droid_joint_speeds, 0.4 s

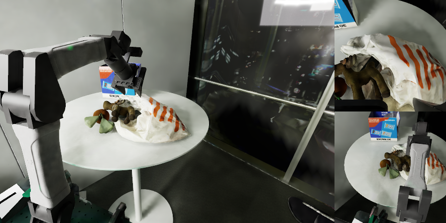R joints 7 97 104 -50 1 1, 433 53 201, 73 7 -68, 10 -99 1, 74. Camera -115 -342 443, 83 35 -43, 40 -91 4

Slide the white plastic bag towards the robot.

[0.01, -0.06, 0.01, 0.02, -0.01, -0.01, 0.00]
